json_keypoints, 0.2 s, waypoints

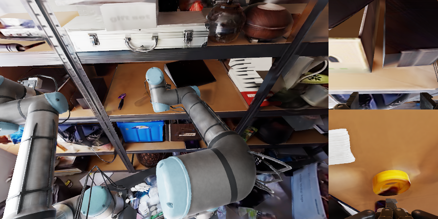R 583 -61 59, 66 -9 -75, 18 98 5, 0. L 380 464 120, 48 -3 -88, -3 -100 2, 88. Camera -129 -66 637, 67 -1 -74, -3 -100 -2
{"right": {"points": [504.1, -50.7, 148.4, 581.2, -70.8, 58.1, 584.9, -51.2, 59.2]}, "left": {"points": [322.4, 467.2, 225.4, 378.2, 410.1, 120.9, 380.9, 517.6, 119.0]}}

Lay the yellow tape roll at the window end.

{"right": {"points": [521.6, -31.5, 154.8, 584.4, -70.4, 59.6, 594.1, -53.0, 61.1]}}
